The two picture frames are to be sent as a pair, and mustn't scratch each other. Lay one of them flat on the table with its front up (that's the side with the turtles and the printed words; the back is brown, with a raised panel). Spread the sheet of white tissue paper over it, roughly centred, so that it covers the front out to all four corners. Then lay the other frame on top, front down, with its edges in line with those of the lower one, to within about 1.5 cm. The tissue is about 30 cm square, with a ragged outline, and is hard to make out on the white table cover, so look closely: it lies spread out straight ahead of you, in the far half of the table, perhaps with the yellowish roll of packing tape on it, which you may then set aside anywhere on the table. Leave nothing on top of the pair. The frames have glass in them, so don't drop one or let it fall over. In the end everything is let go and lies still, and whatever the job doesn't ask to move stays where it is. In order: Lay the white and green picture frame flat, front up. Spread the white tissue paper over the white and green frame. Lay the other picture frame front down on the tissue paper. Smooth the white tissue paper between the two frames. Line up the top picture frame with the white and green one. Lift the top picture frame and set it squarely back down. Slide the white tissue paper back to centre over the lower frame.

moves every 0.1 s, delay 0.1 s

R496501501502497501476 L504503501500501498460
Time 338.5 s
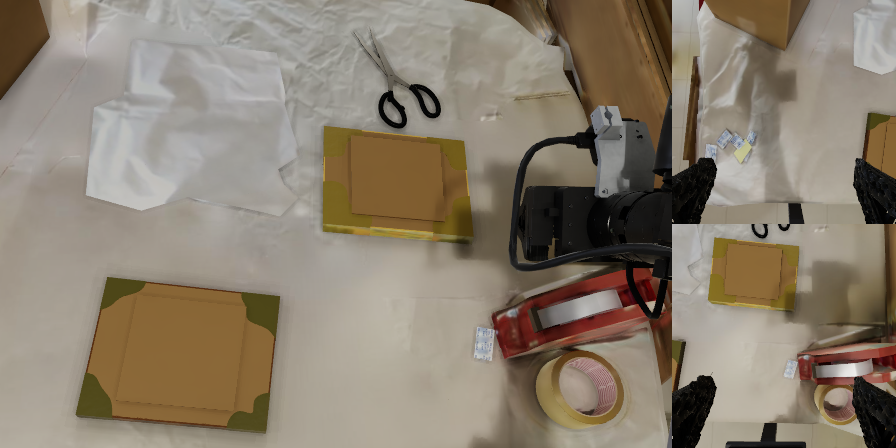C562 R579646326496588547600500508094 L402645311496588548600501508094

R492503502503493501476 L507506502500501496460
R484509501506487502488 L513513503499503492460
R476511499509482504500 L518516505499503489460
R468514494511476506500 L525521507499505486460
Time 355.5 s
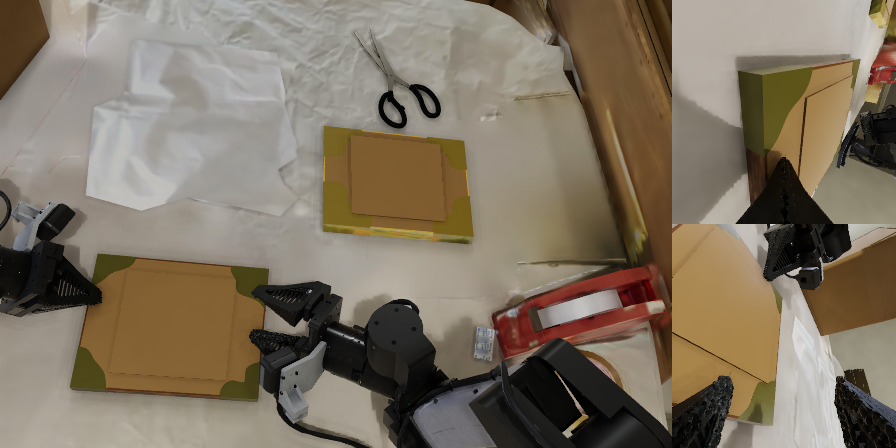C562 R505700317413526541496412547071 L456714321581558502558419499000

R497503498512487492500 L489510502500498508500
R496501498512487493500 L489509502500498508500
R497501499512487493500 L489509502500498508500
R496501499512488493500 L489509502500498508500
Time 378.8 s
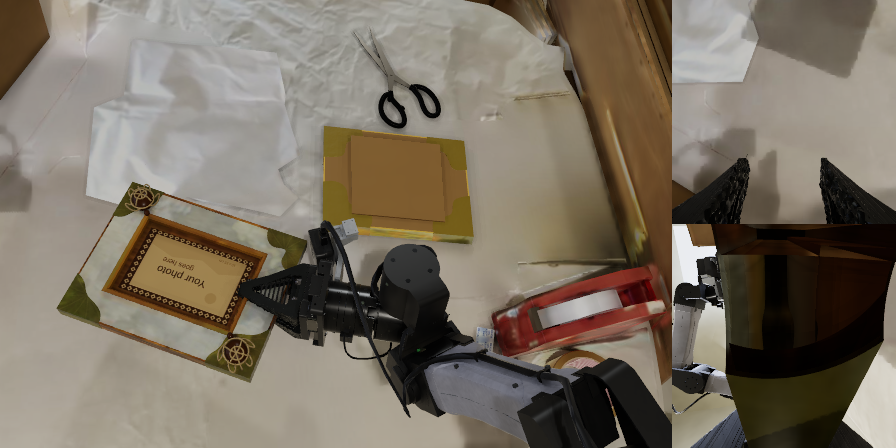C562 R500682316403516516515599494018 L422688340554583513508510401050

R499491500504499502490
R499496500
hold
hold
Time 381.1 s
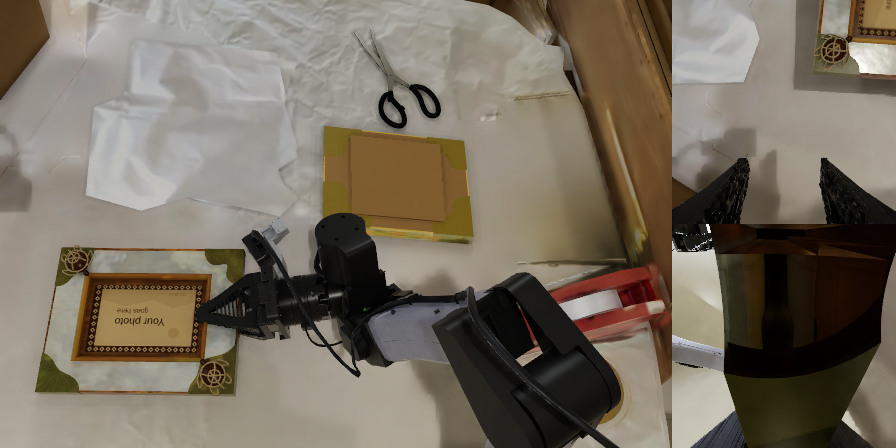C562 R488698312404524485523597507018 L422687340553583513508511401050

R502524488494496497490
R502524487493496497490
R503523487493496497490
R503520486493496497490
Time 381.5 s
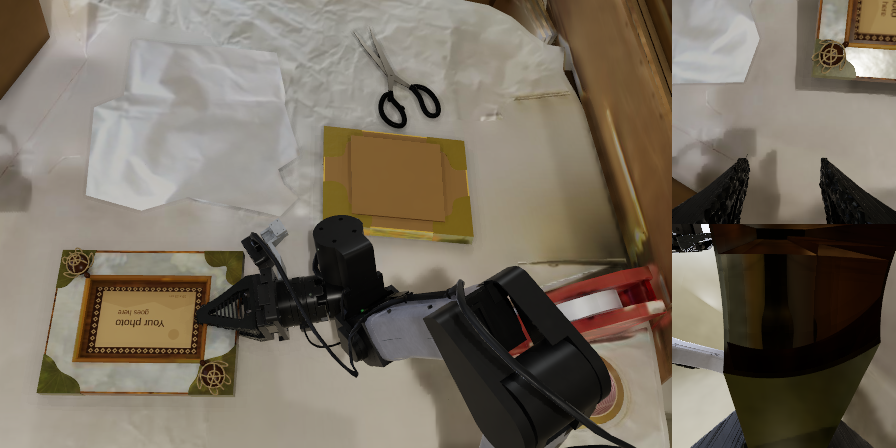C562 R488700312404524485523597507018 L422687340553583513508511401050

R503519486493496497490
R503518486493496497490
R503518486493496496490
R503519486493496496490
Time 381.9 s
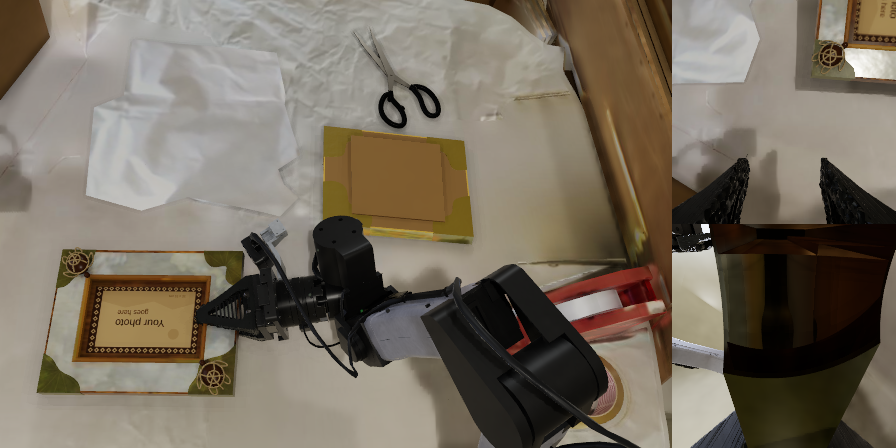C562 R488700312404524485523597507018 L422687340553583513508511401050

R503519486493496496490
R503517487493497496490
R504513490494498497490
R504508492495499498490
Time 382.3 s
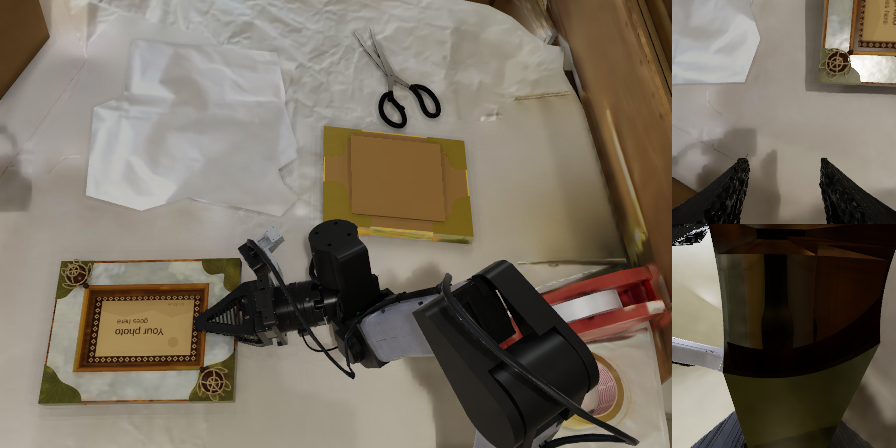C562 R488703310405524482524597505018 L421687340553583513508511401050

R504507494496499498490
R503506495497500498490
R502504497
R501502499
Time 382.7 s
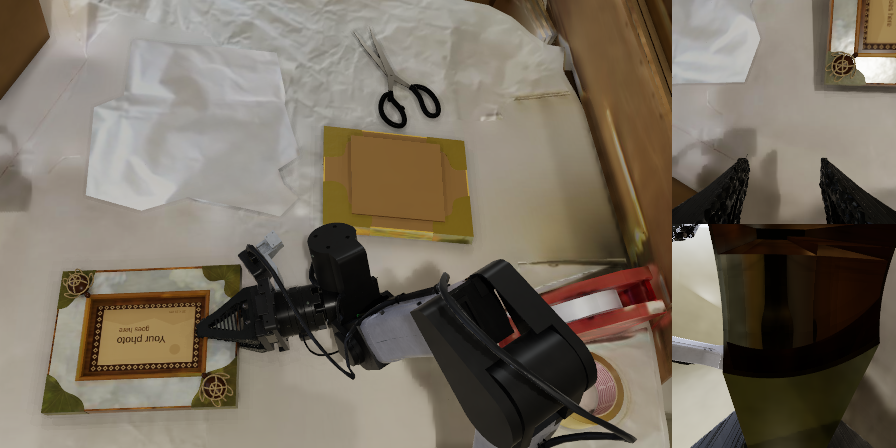C562 R489704309405525480525597503018 L421687340553583513508511401050

R500501500
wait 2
L505502504
R500501501500500499490 L509503509500499500500
L520507515501498499500
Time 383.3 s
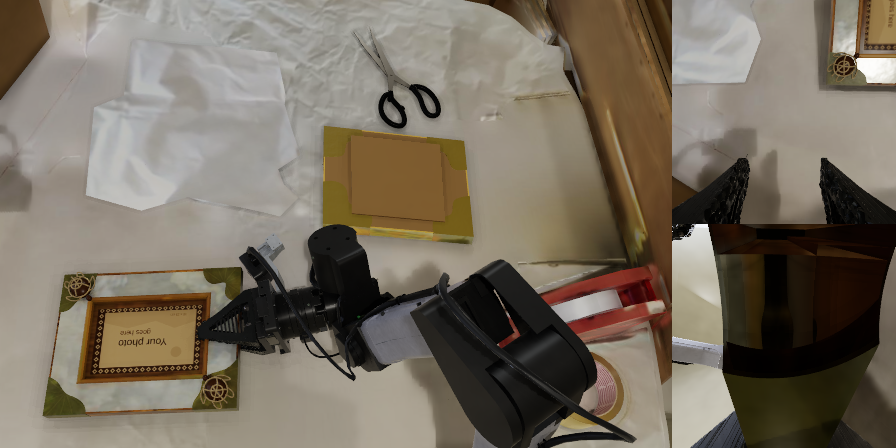C562 R489705308405525480526597502018 L422687340553583514508511401050

R500502501500500498490 L532510521
L528511517
R499499502501501498490 L529515517
R498498503 L530519518497498499500
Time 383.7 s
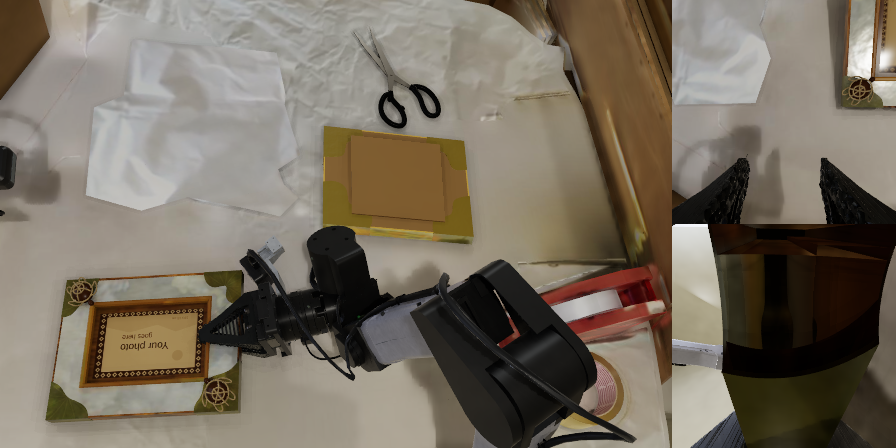C562 R489706308406527479527596501018 L430687344554583516507515401050

R498498503500501498490 L535523520496498500500
R497497503 L540525521496500500500
R497497503500501497490 L539522524
R498497502500502497490 L536520525498499501500
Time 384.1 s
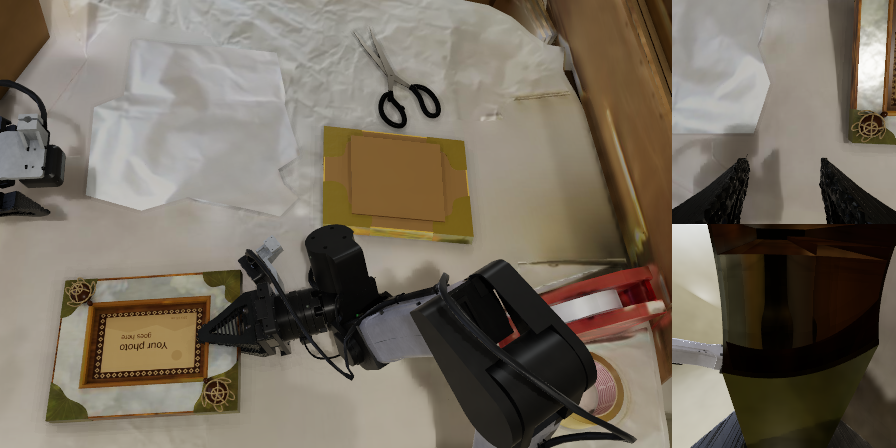C562 R489706308406527479527596502018 L442691348555582513506511401050

R499498502500502497490 L536520525
R499499502500502497490 L536521525499499502500
R500499503 L536522524499499503500
R499499503 L535524525499499503500
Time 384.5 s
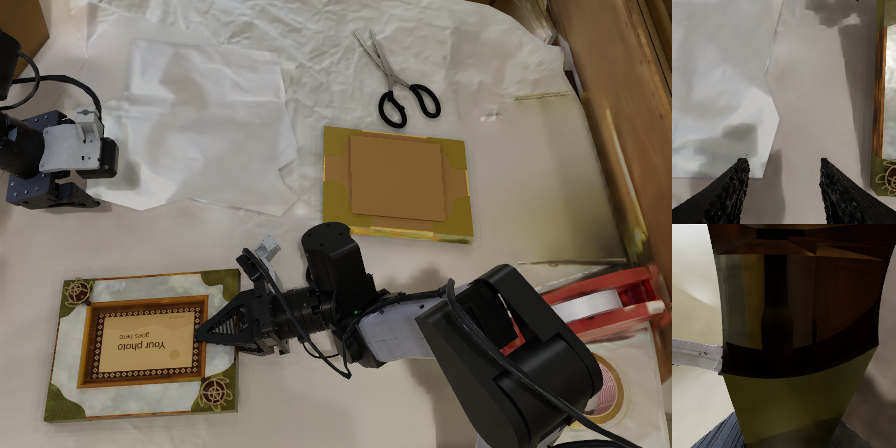C562 R488705308407529479529596502018 L455694353557581511504511401050

R499499503 L534526525500499504500
R500500503 L528526523500499504500
R500500503 L524532521501499504500
R500500503 L521536520502499503500
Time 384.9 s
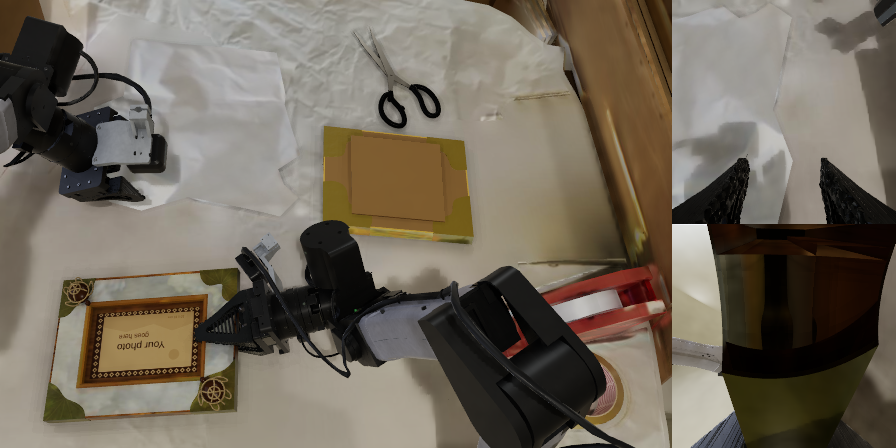C562 R488705308407530479530595502018 L467699359558581510501511401050

R500500503 L513531517502499504500
R500500503 L507533514501499504500
R500501503 L502533512502499504500
R500501503 L500530510502499503500
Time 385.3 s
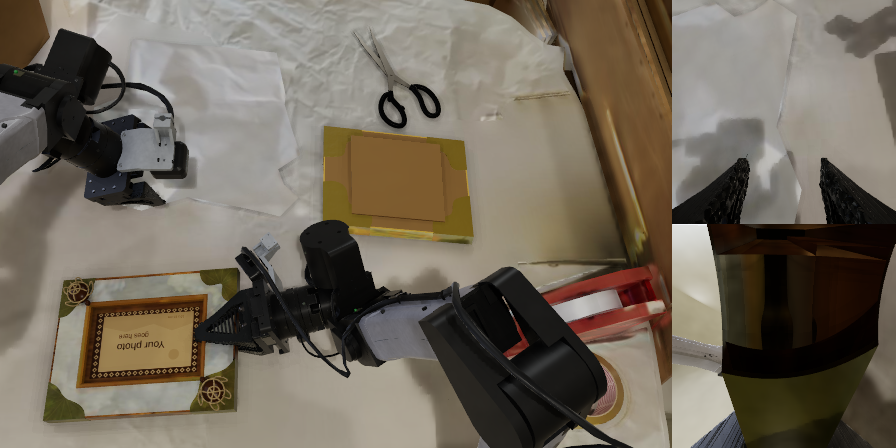C562 R488704308407530479530595502018 L472705361558581509500511401050

R500501503 L499533506500499504500
R500500502 L498536502498499504500
L497537500497499504500
L497536499497499504500
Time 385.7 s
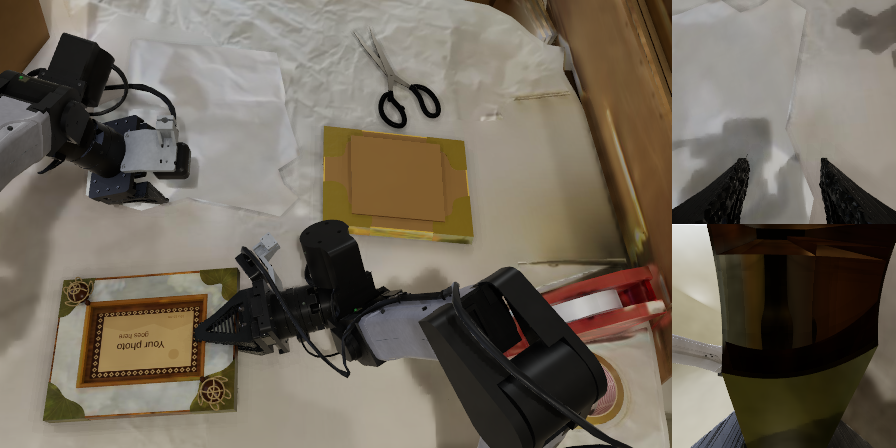C562 R488704308407530479530595502018 L472708363558581511500513401050

L497534499498499504500
L497531500498499504500
L497531500498499504500
L497530500498499505500
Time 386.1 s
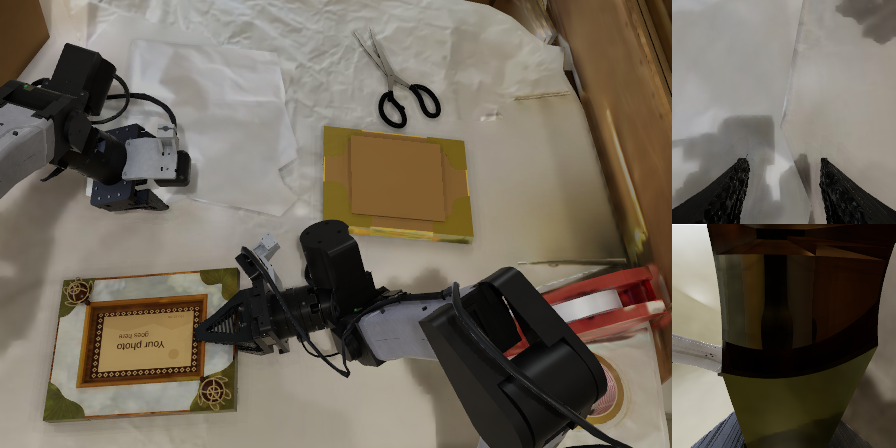C562 R488704308407530479530595502018 L472712363558581511500513401050

L497530498497499505500
L496529497497499505500
L496528497497499505500
L497527498497499505500
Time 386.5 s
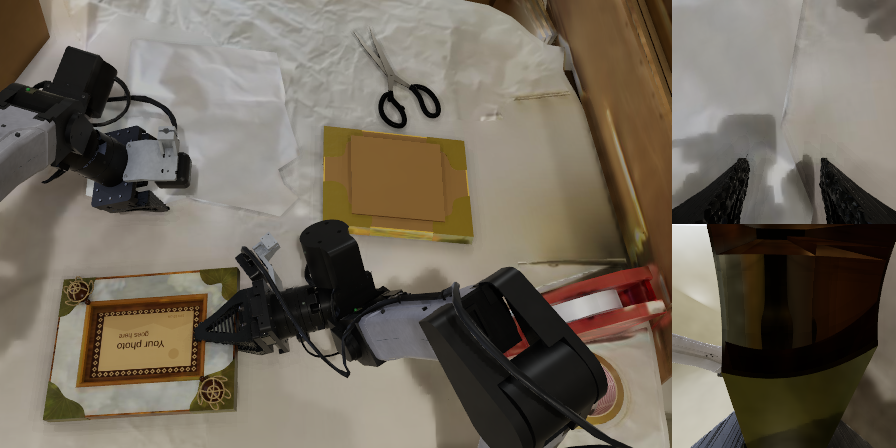C562 R488704308407530479530595502018 L472713363558581511500513401050

L497525499497499504500
L497525499497499504500
L497524499498499504500
L497519499498499504500
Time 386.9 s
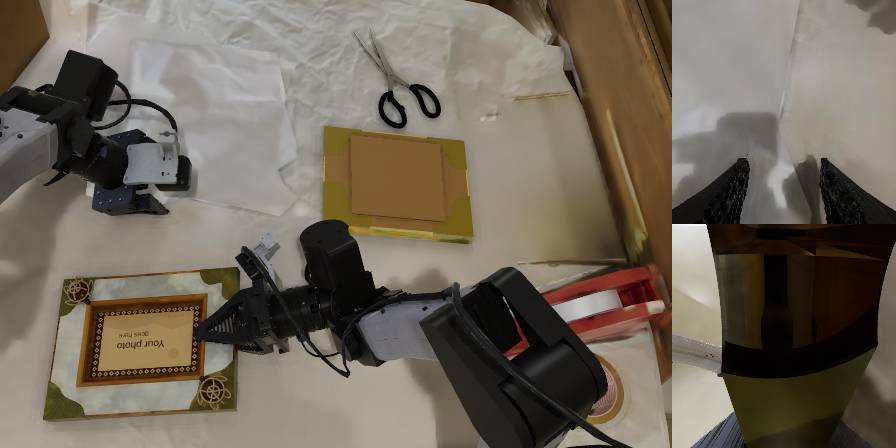C562 R488704308407530479530595502018 L472715362557581510500512401050

L498513499499499503500
L498513498499499503500
L498512498499499503500
L498512498499500503500
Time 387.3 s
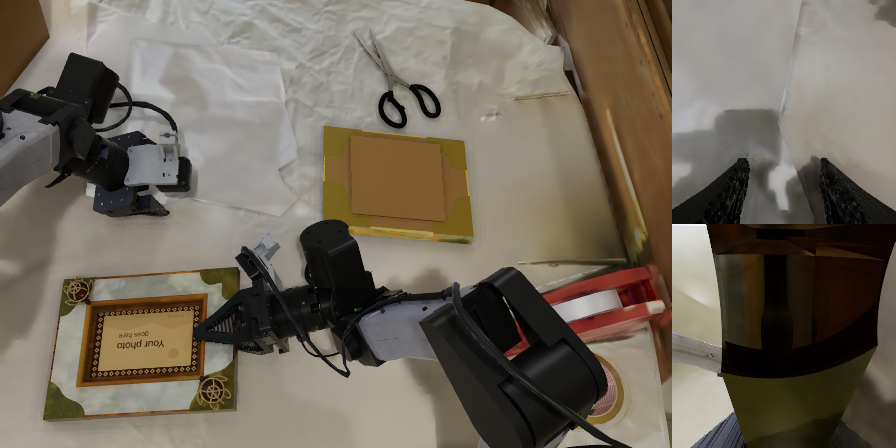C562 R488704308407530479530595502018 L472716363557581510502511401050

L498512497498500503500
L498512497498501503500
L498512497499501503500
L498511497499501503500
L498511497499500503500
L498511497499500503500
L498511497499501503500
R501504499500500499540 L498512497499501503460
R502507499499500498540 L498512497499501503460
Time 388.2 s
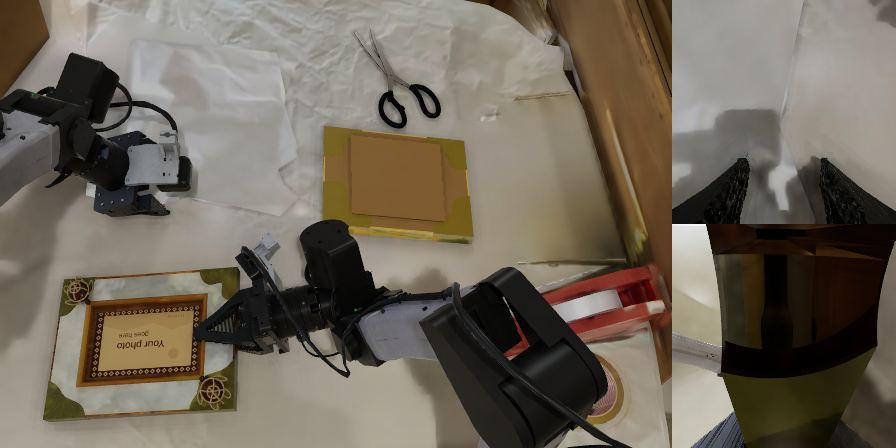C562 R488705308407531480531595502023 L472716363557581510502511401041

R504510496499499494540 L497512497499500503469
R505511491498496491514 L495509497498500503487
R507507490499495491508 L495509496498500503490
R509501490501493493500 L494509493496500503493
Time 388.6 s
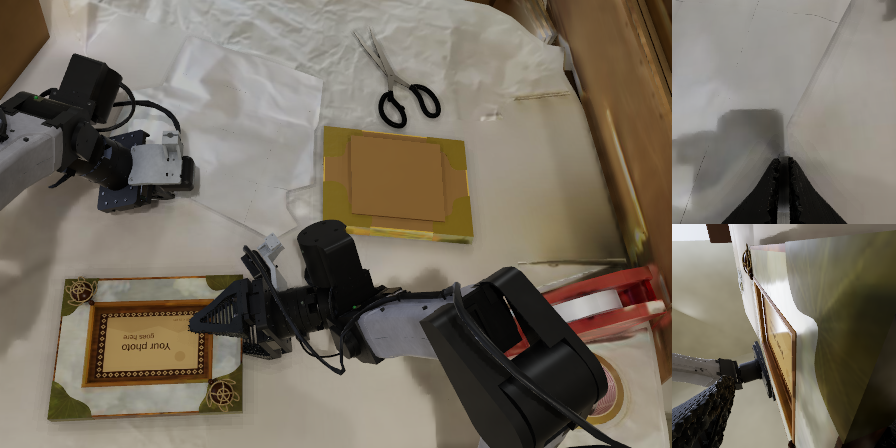C562 R489708310409538484539592498069 L473716364558581512502514401008

R513501489502493495500 L494509493496500504493
R514499490501493497500 L494510492496500504493
R516499489501493499500 L494509492496500504493
R517499490500494499500 L494510492496500503493
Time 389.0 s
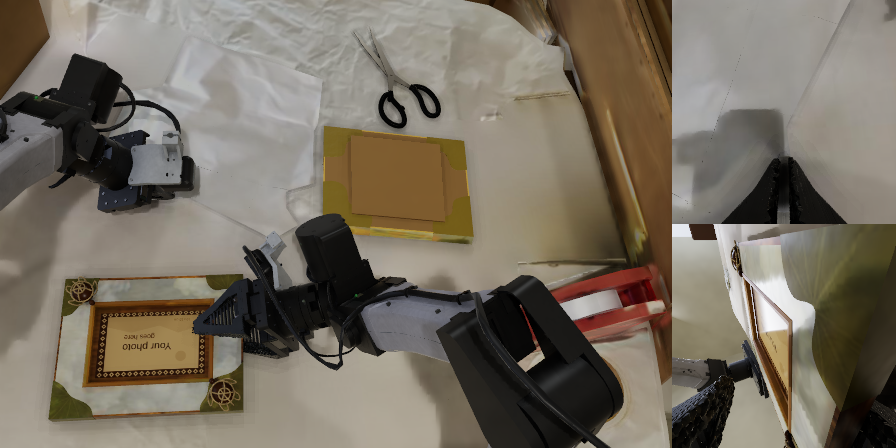C562 R491708310412545483546589500069 L473717364558581512502514401008

R517499490500494500500 L492505492496498503493
R517499490500494500500 L491501491496497503493
R517499490500494500500 L487493488495494503493
R517499491500494500500 L484484485495492503493
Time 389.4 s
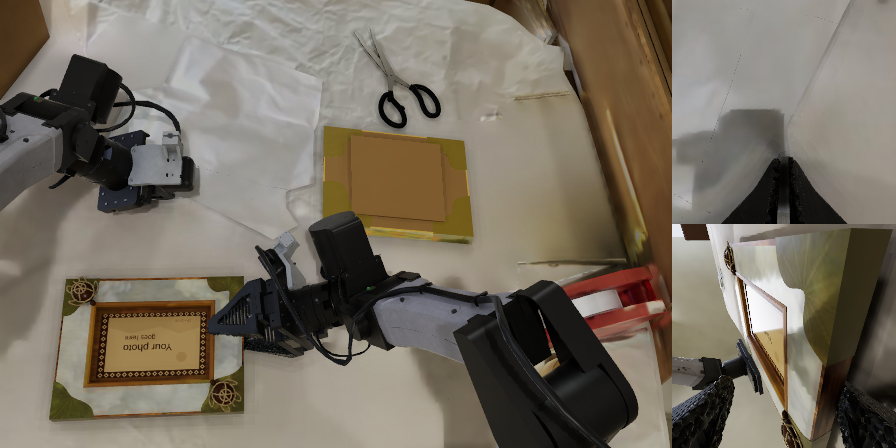C562 R496709310414548484549587501069 L473717364558581513502515401008

R514499490499494500500 L479472481493488504493
R512499490499494500500 L475460478492486503493
R511497487498494500500 L473447478494485502493
R512496485497493499500 L474436479496484500493
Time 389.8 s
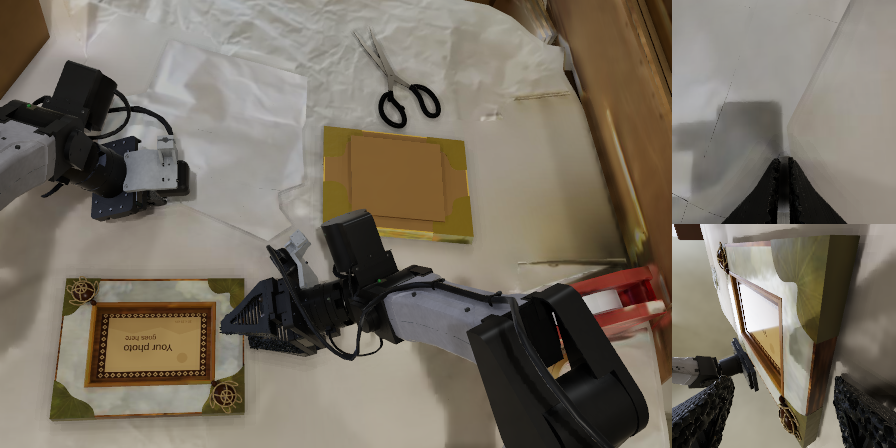C562 R500709310415551484551586501069 L470716360553584514509511401008

R510495485497493500500 L479433486499486498493
R515489486499491499500 L481424492503486495493
R521484487501490498500 L482421492504486494493
R520483487501490498500 L484428491504487494493
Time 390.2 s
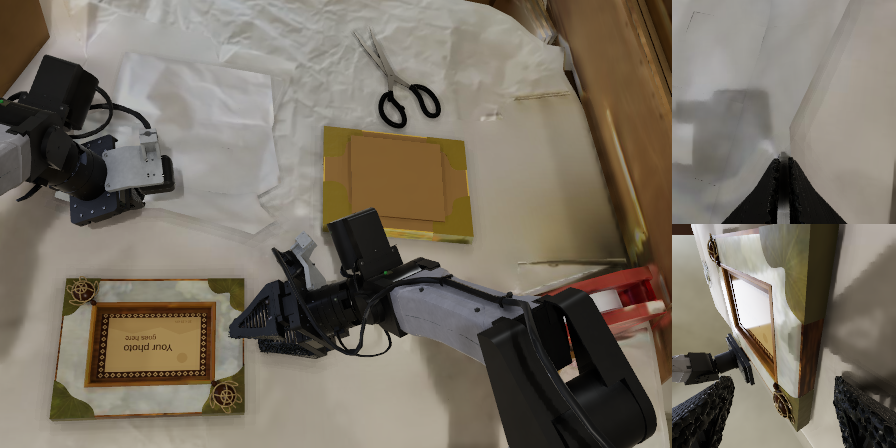C562 R503708309418554481555583502069 L464708355547587516520507402008

R528478492505486497500 L485428490504485494493
R535476496507482496500 L486430487505483494493
R538474504509480496500 L488435485505482494493
R538477504509480497500 L489439485506482493493
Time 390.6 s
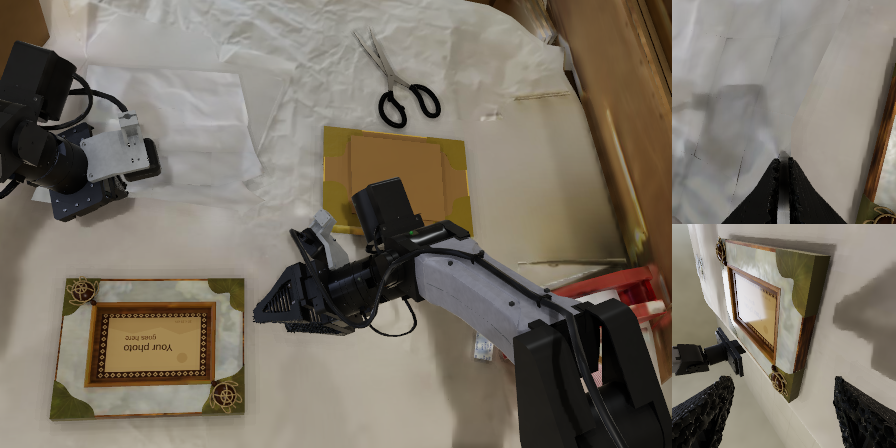C562 R511700315423562482560579515069 L460697352543587523532508406008

R534484498506479497500 L492443487506483493493
R533491498504480496500 L495449485506484493493
R532493502504481496500 L498451486507484493493
R529493504504482497500 L499452487509484493493
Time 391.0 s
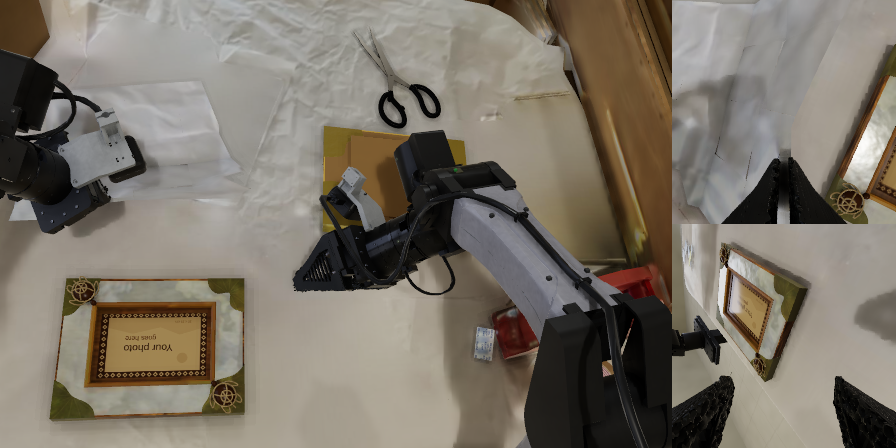C562 R523693323430570484562570536069 L455693346538588527547507412008

R529496507506482497500 L503451488511483493493
R529500509507481497500 L505451488512482493493
R523503504504483498500 L505453492512484493493
R525508506505482498500 L504454491512483492493
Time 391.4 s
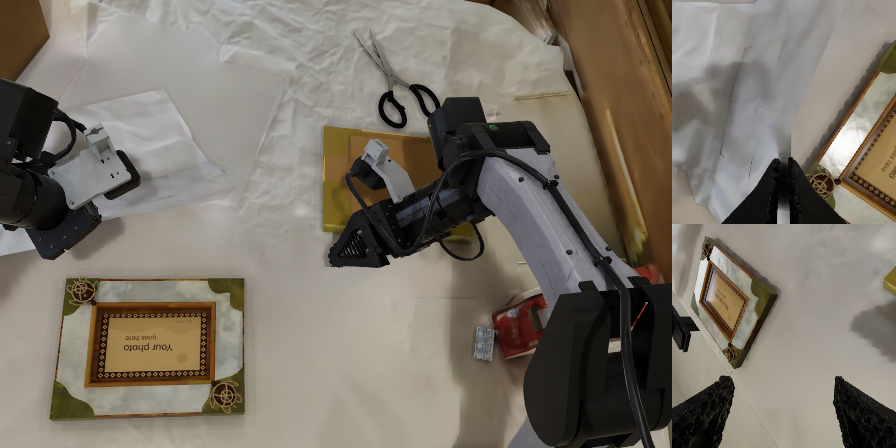C562 R533689332438578487562558553069 L455691339531590532560507420008

R526511507507481497500 L502455488512481492493
R519511502504484499500 L502457492511485492493
R521512503505483498500 L503455491512483492493
R523513505506481497500 L503456489512481492493
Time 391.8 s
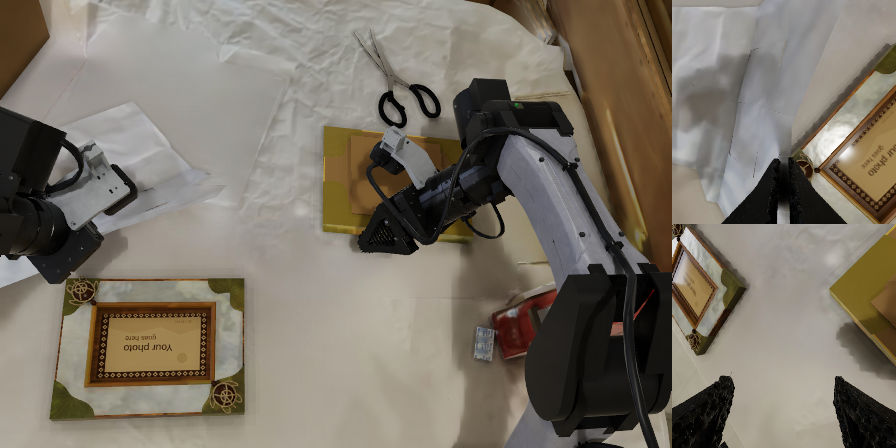C562 R542690338446584491559545567069 L454690333525590537571509430008

R528514512509479496500 L503459481511479493493
R531516514511479495500 L503457480512478493493
R531517513511478495500 L500458480511476492493
R530517515512477495500 L498461478510475492493
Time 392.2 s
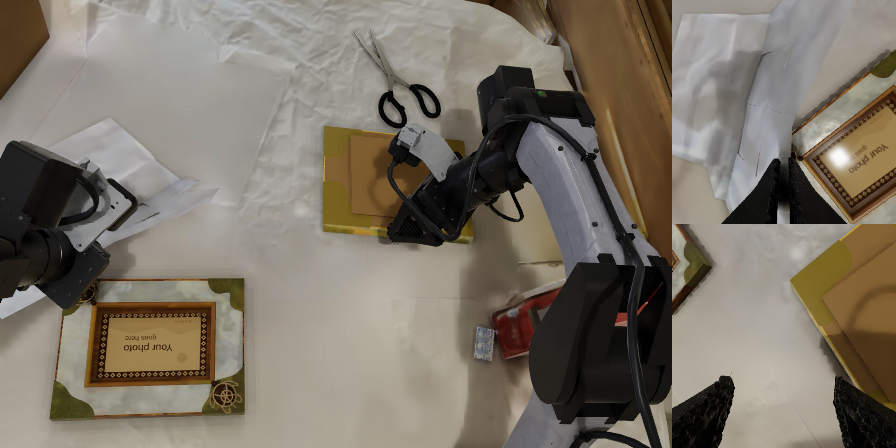C562 R552692345455589498553529580069 L456687326517589543581513443008

R530517520514476495500 L496464476509474493493
R530518523515476495500 L495466473508474493493
R530519525516475495500 L493468472507474493493
R530519526516475494500 L491469471506473493493
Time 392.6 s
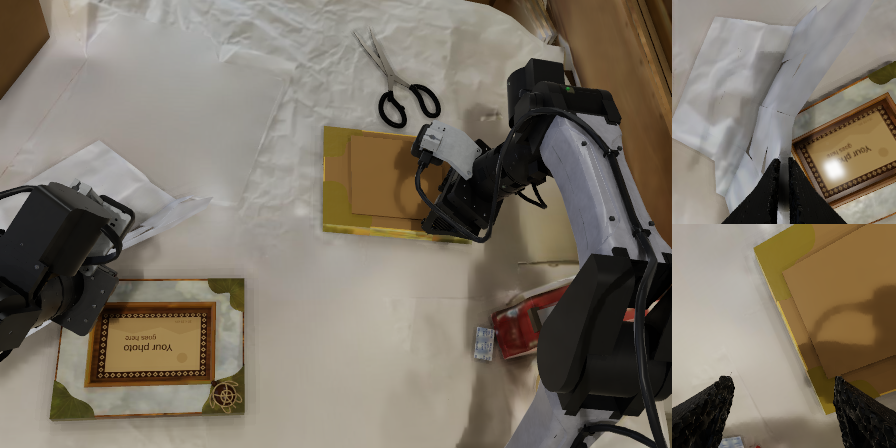C562 R564693352465593506541510591069 L457684318507587550591515461008

R530519527517475494500 L491470470506474493493
R528518527517476494500 L491471470506475494493
R518517519512480497500 L490472478506480493493
R515518517510481498500 L490471482506482493493
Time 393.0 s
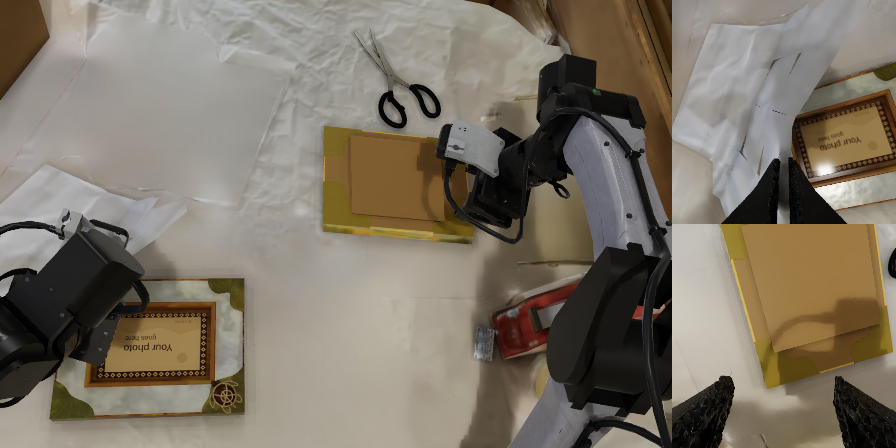C562 R576695360473595518525489596069 L457683310496586551596517479008

R512519515508482499500 L491470485507484493493
R512520514507483499500 L495469485507486492493
R509519511505486500500 L496469489507489492493
R506518509504488500500 L495468492507490491493
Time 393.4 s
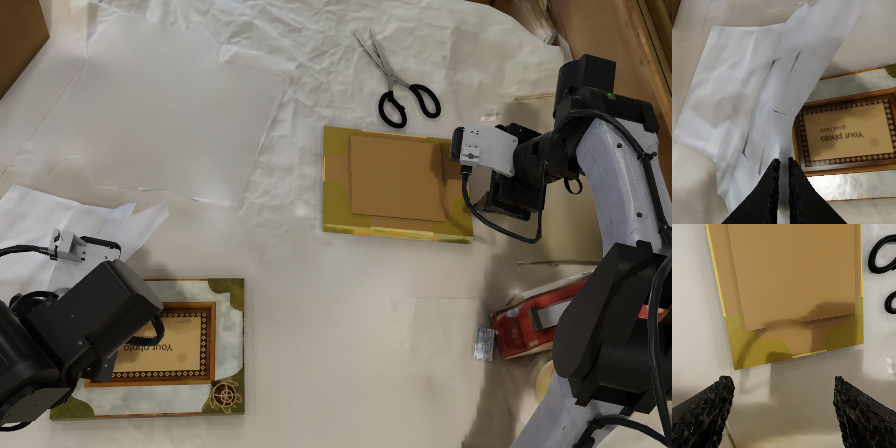C562 R582696365476594524513478597069 L457683305489585551598519491008

R504518507503489501500 L496468493507492491493
R503519505502489502500 L498468493507493491493
R504520504501490502500 L499468494506494492493
R503522503500490502500 L499468494506494492493
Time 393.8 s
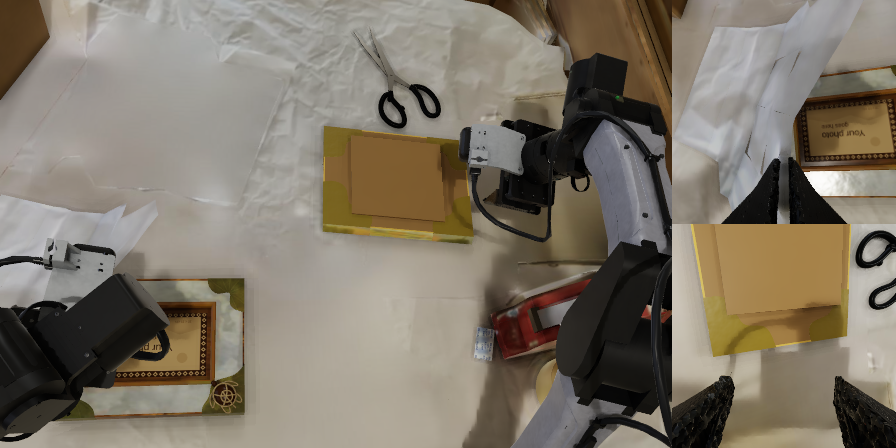C562 R586695368478593529508472596069 L456683303486585551598519496008

R499522501499491503500 L498469496506495492493
R499522500498492504500 L499471495505496492493
R500522498497493504500 L501471495505497492493
R499522497496494504500 L501471496505497492493
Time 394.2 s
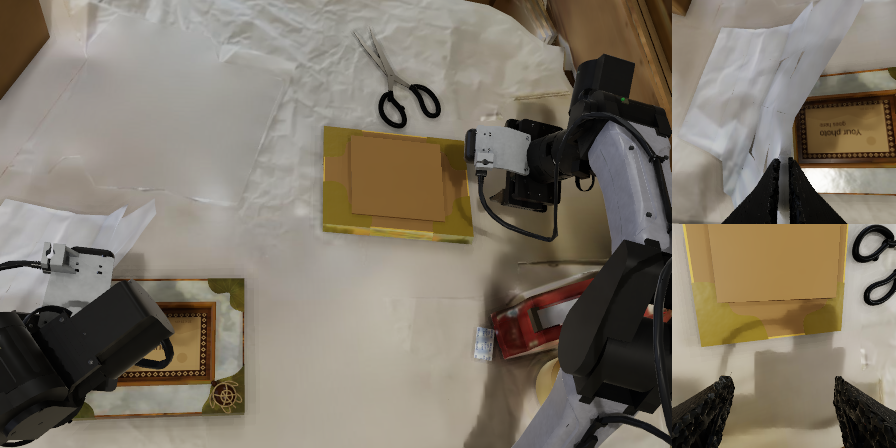C562 R588696369479593531504469595069 L457681302485584552598518499008

R496521497496494505500 L500472497505497492493
R494520498497494505500 L498474498505497493493
R493519498497494505500 L498474498505498493493
R493519498497494505500 L498474499505498493493
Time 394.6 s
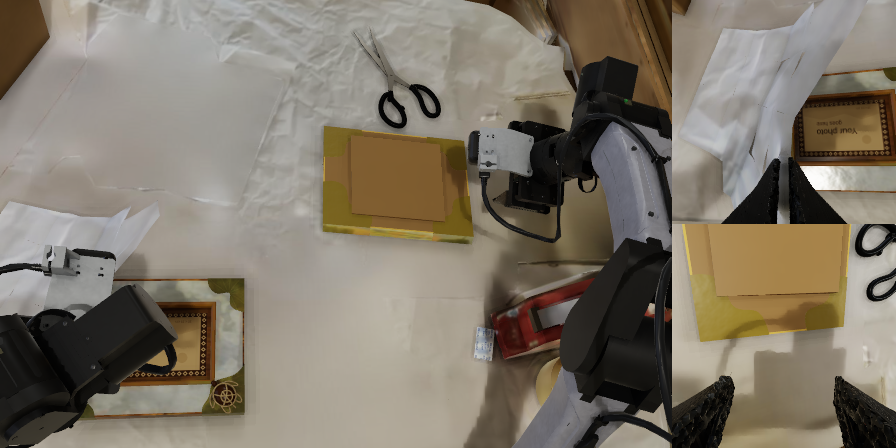C562 R589697369479593531504469595069 L458681301486584552599517500008

R493520497496494505500 L497474499504498493493
R493517497497495505500 L497476499504498493493
R493510497498496505500 L497482498503499495493
R494503498500497504500 L498492498501499497493
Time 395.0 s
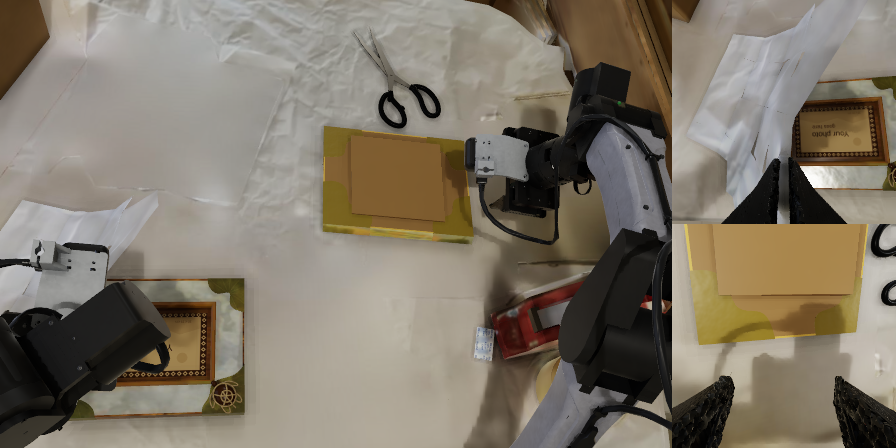C562 R589701369477593528501472596069 L458675301489583555599513501008

R495501498500499503500
R497501497
R498501497 L501502500
L502502500
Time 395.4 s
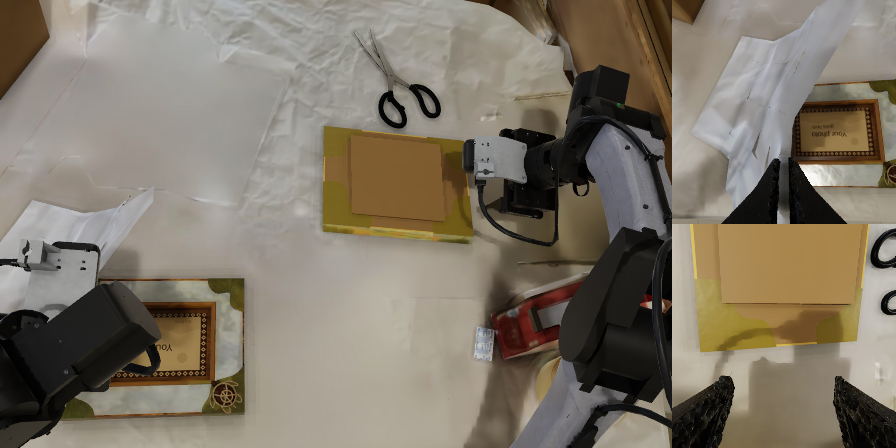C562 R587702369474592528500471596069 L457674301489582556599512502008

L502502500
L502501500
L502502500
L502502500
R501498501 L501502500
R501498501
R501498501
R500498501
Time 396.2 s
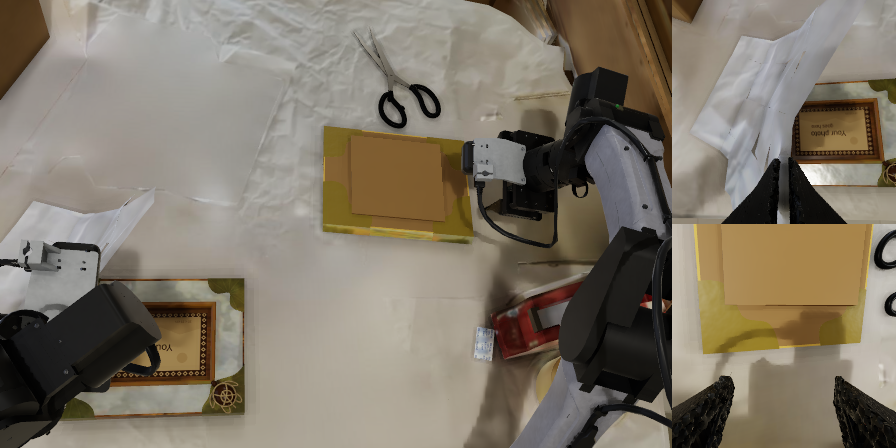C562 R587702368473592527500472596069 L457674301490583555599511502008

hold
R501498501
R502502499497500498500 L499502499500496500493
R503506497493501497500 L499502498501493499493
R506512500488501495500 L501503497501487498493
R509519501483501493500 L503504496502482497493
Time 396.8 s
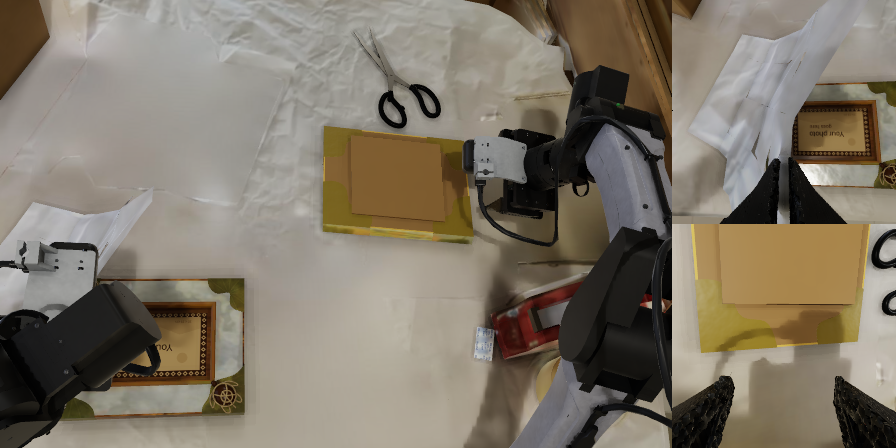C562 R588701369474593527500472596069 L458674301490583555599509506008

R509529501479501492500 L507504495502477497493
R506534498476501492500 L508501495504474496493
R500532497478500494500 L509500496505473496493
R497529495481500495500 L509501495505473496493
